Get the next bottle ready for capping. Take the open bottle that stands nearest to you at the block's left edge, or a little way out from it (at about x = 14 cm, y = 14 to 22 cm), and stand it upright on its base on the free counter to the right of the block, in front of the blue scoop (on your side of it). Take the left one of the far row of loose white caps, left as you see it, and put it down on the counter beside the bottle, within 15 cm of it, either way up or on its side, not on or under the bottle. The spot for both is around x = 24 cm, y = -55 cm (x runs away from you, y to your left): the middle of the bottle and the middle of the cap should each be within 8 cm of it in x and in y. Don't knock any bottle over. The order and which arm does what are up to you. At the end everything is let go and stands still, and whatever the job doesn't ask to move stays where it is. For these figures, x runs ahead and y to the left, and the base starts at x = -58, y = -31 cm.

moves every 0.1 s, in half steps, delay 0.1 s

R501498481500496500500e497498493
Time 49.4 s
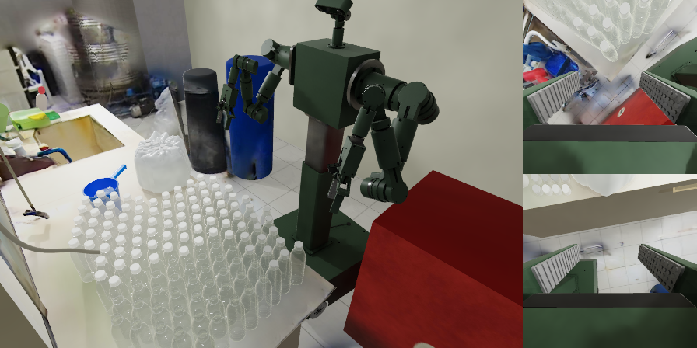C534 R445686626474595485446499584086e482672657 L552660432476595482511521597087e597645435 E500552

R509496429497484498500e493492471
R524492367492470497500e486484445
R546488316492458497500e481474425
R578482285495450497500e477460405
R609480286498448496500e479450395
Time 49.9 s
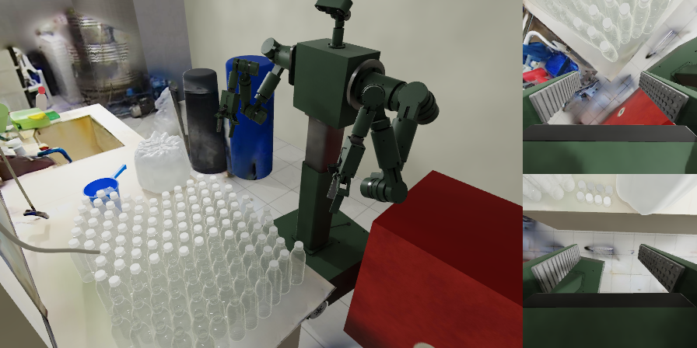C534 R453684592482595474426504567086e479667645 L551660432476595482511521597086e597645435 E500552

R633484300502448497500e486440392
R646492331506452499500e492434396
R646502367509460501500e500432406
R630512402512468503500e505432417
R601516435511476505500e510440435
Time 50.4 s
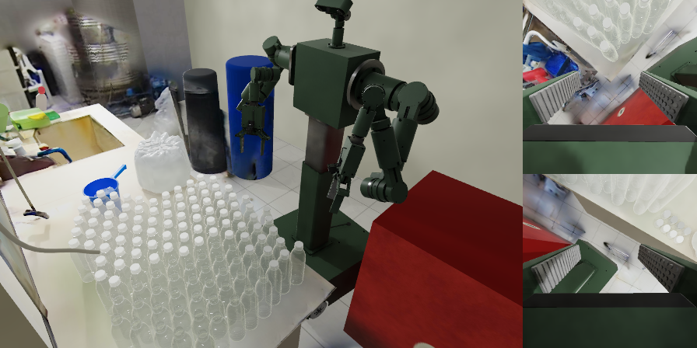C534 R490683545496597474404504529086e476651619 L552660432476595482511521597086e597645435 E500552

R570514460509486504500e511456452
R538510480506494502500e507472471
R512502493e504490491
hold
hold
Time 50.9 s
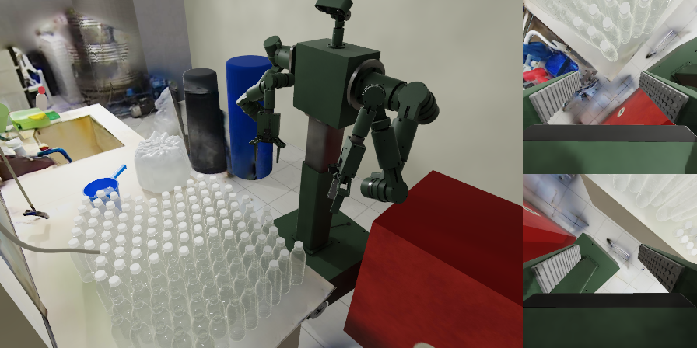C534 R503686537496598480402500520086e477643609 L552660432476595482511521597086e597645435 E500552

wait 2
B503496501
B506492501
B509489501
B511486500
B511485500
B511485500
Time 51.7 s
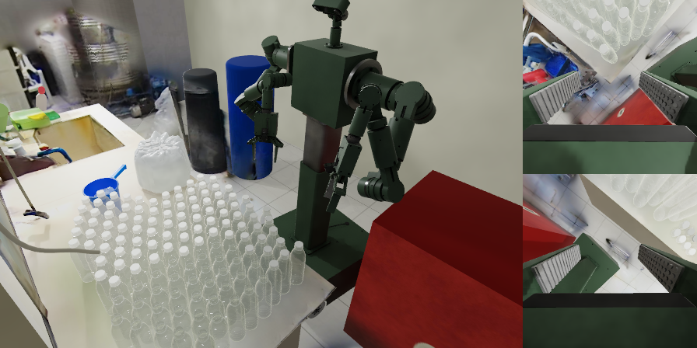C534 R500686538496598480402500520086e475643610 L549660433476595482511521597086e594645436 E500552

B511485500
B511485500
B512485500
B512484500
B512484500
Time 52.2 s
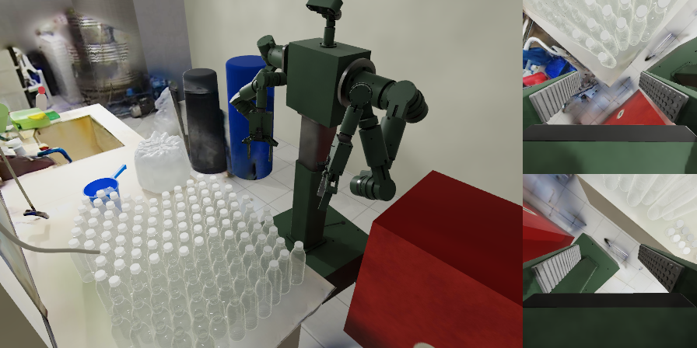C534 R494686540496598480402500520086e468643612 L542660435476595482511521597086e588645438 E500552

B512484500
B511485500
B511485500
B511485500
B512485500
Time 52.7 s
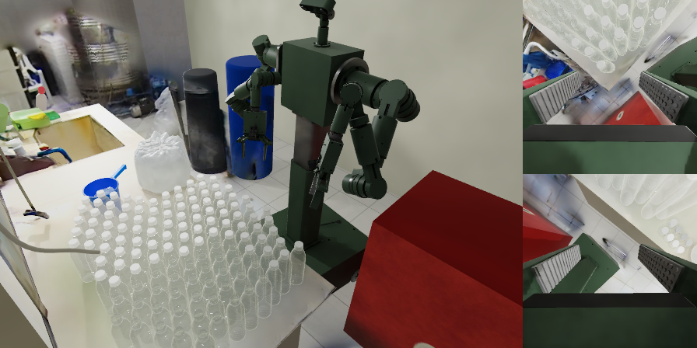C534 R489686542496598480402500520086e463643614 L537660437476595482511521597086e583645440 E500552

B512485500
B512485500
B512485500
B511485500
B511485500
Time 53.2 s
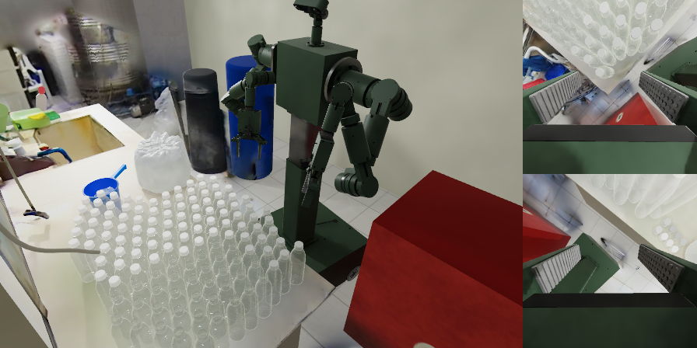C534 R483686544496598480402500520086e457643616 L531660439476595482511521597086e577645442 E500552

B511484500
B512484500
B512484500
B512485500
B512485500
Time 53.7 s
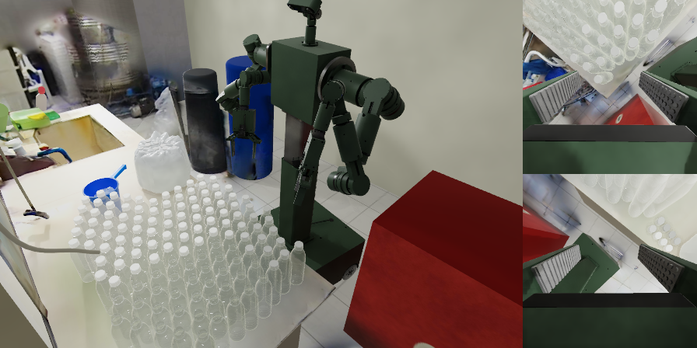C534 R477686547496598480402501520086e451643618 L525660441476595482511521597086e571645444 E500552

B511485500
B511485500
B511485500
B512485500
B512485500
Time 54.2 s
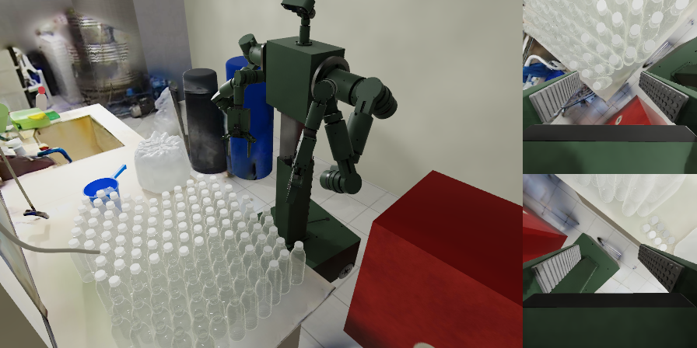C534 R471686549496598480402501520086e445643620 L519660443476595482511521597086e565645446 E500552

B512484500
B512484500
B511484500
B511485500
B511485500
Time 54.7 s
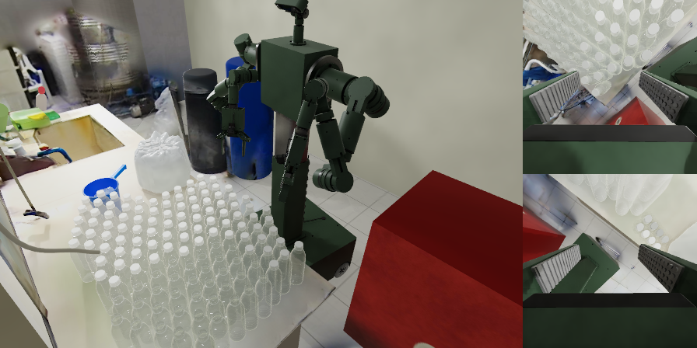C534 R465686551496598480402501520086e439643622 L513660445476595482511521597086e559645448 E500552

B512485500
B512485500
B512485500
B512485500
B511485500
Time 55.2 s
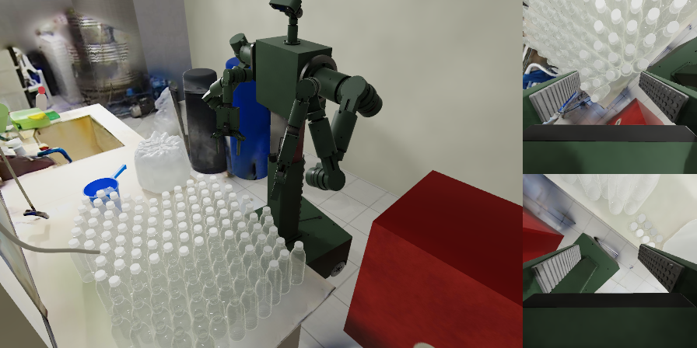C534 R459686553496598480402501520086e434643624 L508660447476595482511521597086e553645450 E500552

B511485500
B511484500
B512484500
B512484500
B512485500
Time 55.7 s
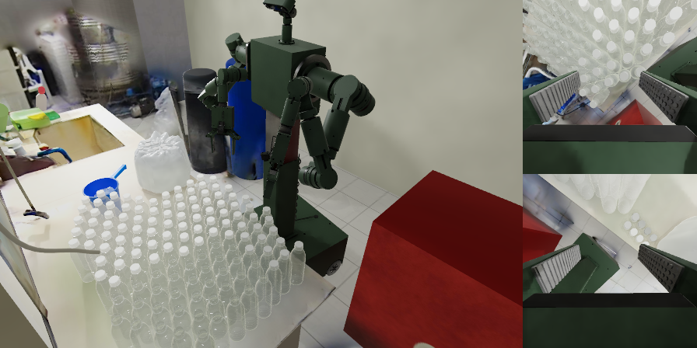C534 R453686555496598480402501520086e428643626 L502660449476595482511521597086e547645452 E500552

B512485500
B511485500
B511485500
B511485500
B512485500
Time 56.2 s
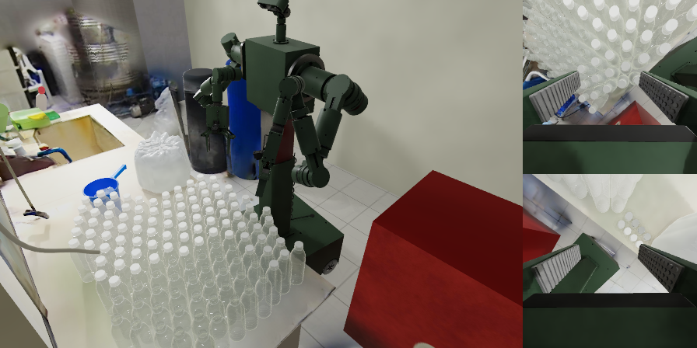C534 R448686557496598480402501520086e422643628 L496660451476595482511521597086e542645454 E500552

B512485500
B512484500
B512484500
B512484500
B511485500
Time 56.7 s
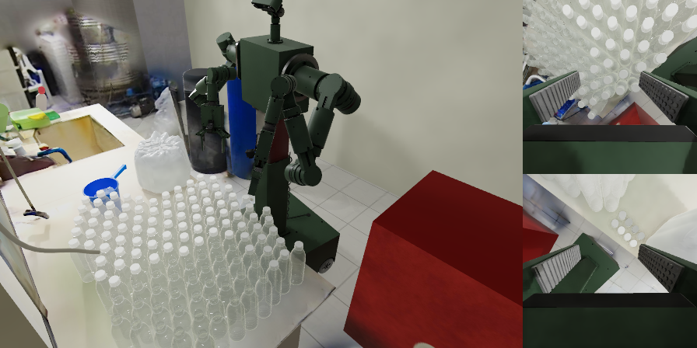C534 R442686559496598480402501520086e416643630 L490660454476595482511521597086e536645457 E500552

B511485500
B511485500
B512485500
B512485500
B512485500
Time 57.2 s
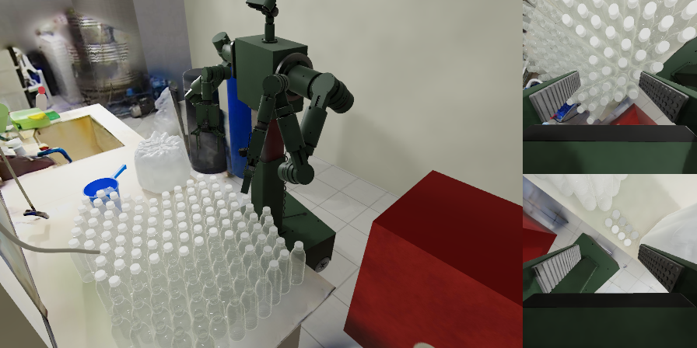C534 R435686561496598480402501520086e410643632 L483660456476595482511521597086e529645459 E500552

B512485500
B508489500
B506492500
hold
hold
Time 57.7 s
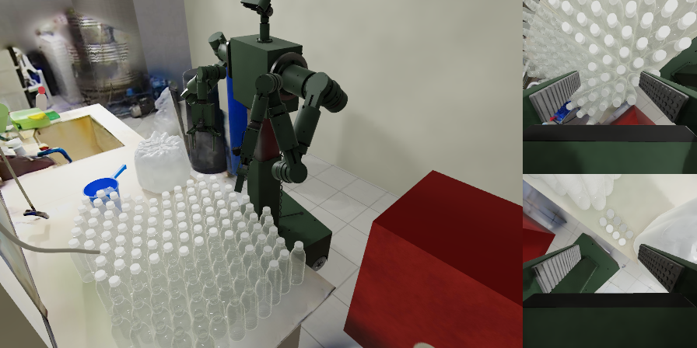C534 R431686562496598480402501520086e405643634 L479660457476595482511521597086e525645460 E500552

hold
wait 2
R503508492e500500500
R505528474498498499500e502502501
R505552453495496497500e504508505
R502572436492494497500e506510506
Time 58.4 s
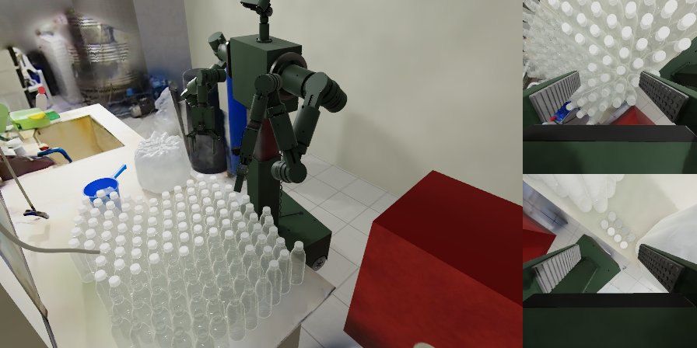C534 R432690558498597478402502518086e405643634 L479660457476595482511521597086e525645460 E500552

R493586431493494500500e506510506
R482592433492494502500e507510504
R475592437489494505500e504512508
R470580451491494506500e506510506
R471562464494494506500e504508505
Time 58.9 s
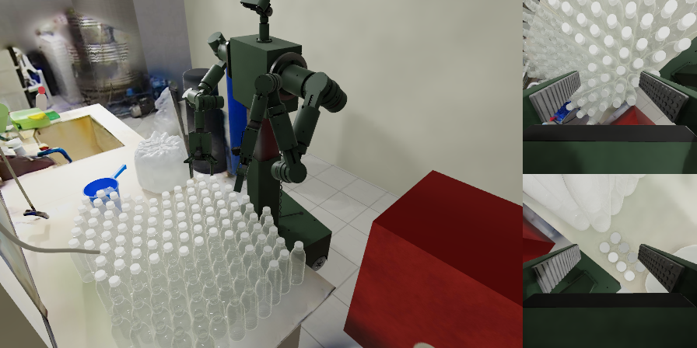C534 R428713539498595468401502512086e407646636 L479660457476595482511521597086e525645460 E500552

R482536481495496504500e503504502
R493512496e501502503
hold
hold
hold
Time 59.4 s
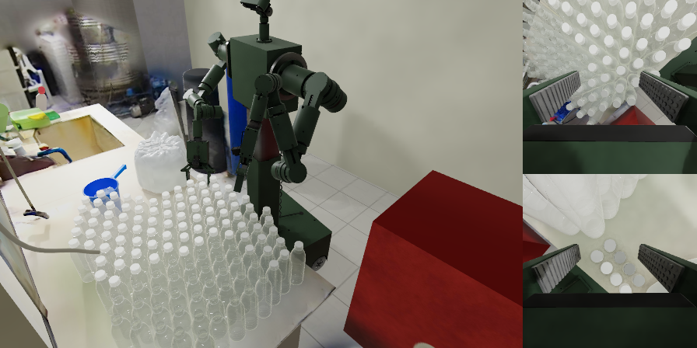C534 R425720535497594465400500509086e407647637 L479660457476595482511521597086e525645461 E500552

hold
L493500496502496504500e502502501
L479502481508482510500e506510506
L466506458514466519500e513520513
L462512427518452527500e521532519
L473518393516442530500e525538524
L497530361513434528500e529540529
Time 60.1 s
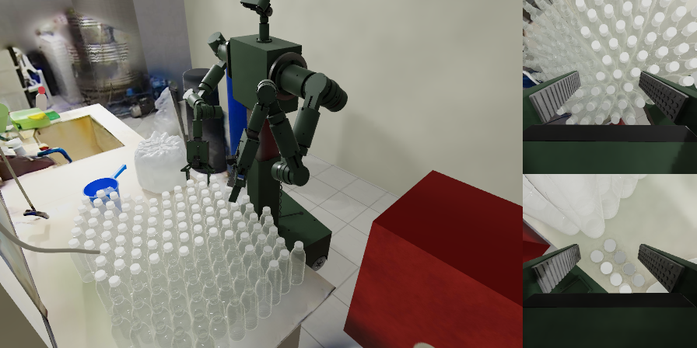C534 R425720535497594465400500509086e407647637 L471661444464592483478510597086e528650464 E500552

L536542339509430523500e529540529
L572554334504430515500e529538532
L599562352500436507500e526532529
L612560380497448501500e524528528
L601554414499460497500e519520522
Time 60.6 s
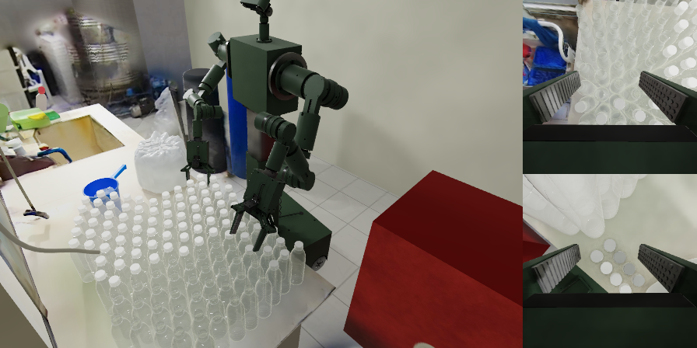C534 R425720535497594465400500509086e407647637 L490676399468586461422499562086e535660471 E500552

L562532455499478497500e511512512
L522512486498492499500e504504505
L504502498
hold
hold
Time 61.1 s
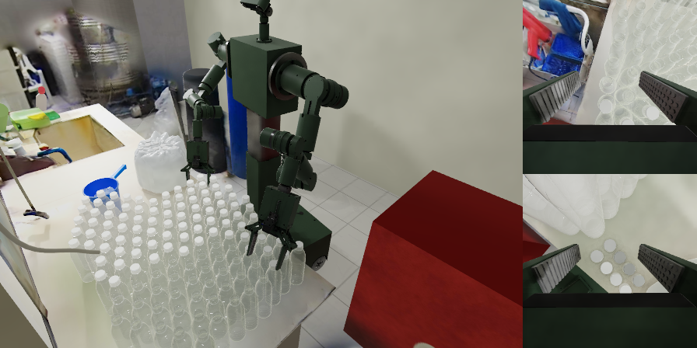C534 R425720535497594465400500509086e407647637 L498680393473586457415500553086e538663474 E500552

hold
R499512494502504501460 L506510499502502501461
R497522491503508499460 L511520498502502501461
R499516494501506498466 L508514498500500500469
R501514496500502500480 L503516499500500500483
R500518493 L500522500
R500520493 L502522501
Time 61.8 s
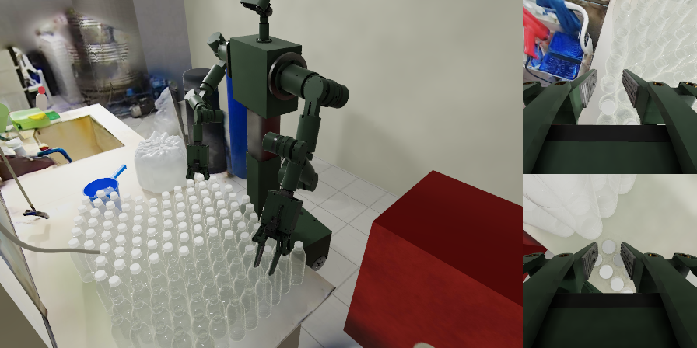C534 R424725533496594467401500513037e410648635 L500685392472586458416499554041e540665476 E500552

R500520493 L502522501
R500520493 L499522502
R500520493 L499522502
R499518494 L502522501
R499516494 L502520501
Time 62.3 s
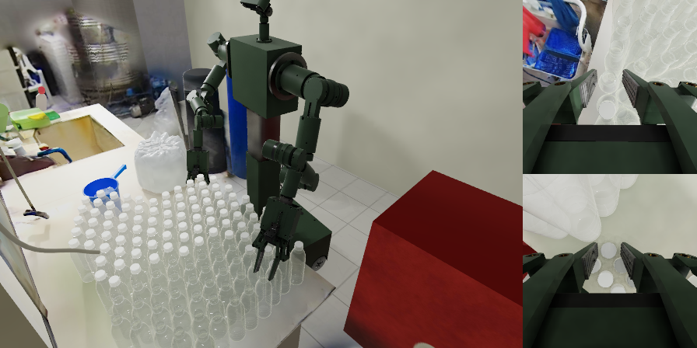C534 R424730531496594467401500513037e412648634 L499690393472586458416499554041e541667479 E500552

R499514494 L502516501
R501512496 L502514501
R501506498e493490496 L500508500
Re491490496
R496500499500502500489 L500500500501500498485
